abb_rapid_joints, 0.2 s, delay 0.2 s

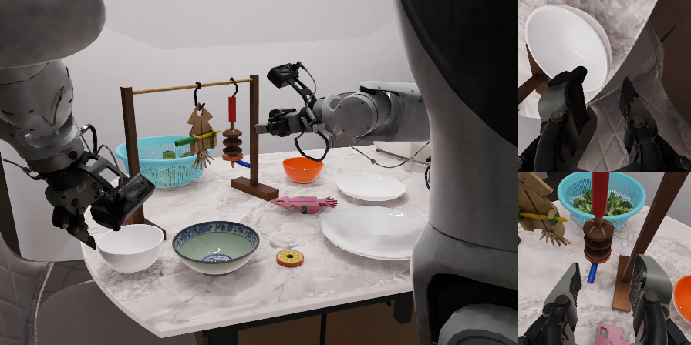R joints -63 -59 35 -107 -68 43 23, 506 -72 199, 95 18 -24, 21 -97 10, 51. L joints 23 -28 -9 -78 155 -21 54, 439 348 93, 11 -33 -94, -32 88 -35, 29. Camera -193 560 407, 71 -63 -32, -66 -75 0
T_ROB_R: MoveAbsJ [-62.7,-59.4,35.3,-107.1,-68.2,43.0,22.9], vmax, fine, tool0;
T_ROB_R: g_MoveTo 50.7;
T_ROB_L: MoveAbsJ [22.6,-28.1,-9.0,-77.9,154.6,-21.3,53.9], vmax, fine, tool0;
T_ROB_L: g_MoveTo 29.4;

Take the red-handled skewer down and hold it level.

T_ROB_R: MoveAbsJ [-67.0,-68.2,39.2,-101.7,-73.6,44.1,14.9], vmax, fine, tool0;
T_ROB_R: g_MoveTo 50.6;
T_ROB_L: g_MoveTo 29.6;
